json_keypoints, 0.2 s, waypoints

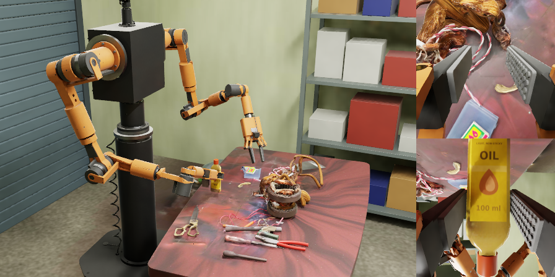R 342 68 101, 1 90 -43, -100 2 0, 42. L 485 227 129, 34 -43 -84, -78 -63 0, 37. Camera 938 -1681 939, -32 88 -34, 94 34 0
{"right": {"points": [340.4, -40.8, 152.5, 373.3, 67.1, 101.2, 310.9, 68.2, 101.4]}, "left": {"points": [444.6, 277.6, 229.9, 463.4, 208.8, 129.3, 507.4, 244.4, 129.2]}}

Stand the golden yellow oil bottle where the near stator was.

{"right": {"points": [340.0, -40.8, 151.0, 367.5, 67.1, 99.2, 315.4, 67.9, 99.3]}, "left": {"points": [444.7, 277.7, 230.0, 463.2, 208.6, 129.5, 508.0, 244.8, 129.3]}}
